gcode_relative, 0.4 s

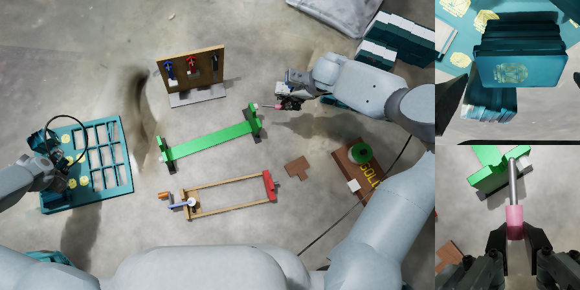R 519 -245 210, 3 26 -97, 99 -15 -1, 16. L 357 585 114, 27 32 -91, -78 62 -1, 100. Camera 126 -12 1329, 23 -1 -97, -3 -100 0

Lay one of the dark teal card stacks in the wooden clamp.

T1 G91 G1 X32.2 Y-6.0 Z-33.3 A0.2 B-0.3 C15.4 S0.0
T2 G91 G1 X0.3 Y0.4 Z-5.0 A1.0 B-0.6 C0.1 S101.0
